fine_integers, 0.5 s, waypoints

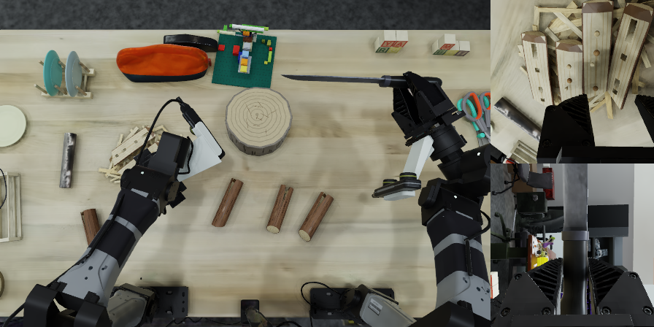R 444 -278 274, 87 50 -1, 1 0 100, 29. L 301 228 42, 24 30 -93, -74 -56 -37, 60. Camera 177 10 870, 19 0 -98, 1 -100 0
44383,-27843,27428,9330,15871,15818,2852,30107,22758,4192,-24835,12063,-1184,5989

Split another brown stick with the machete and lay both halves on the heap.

44383,-27837,27420,9345,15868,15828,0,26242,26490,10627,-28137,6444,-933,6024
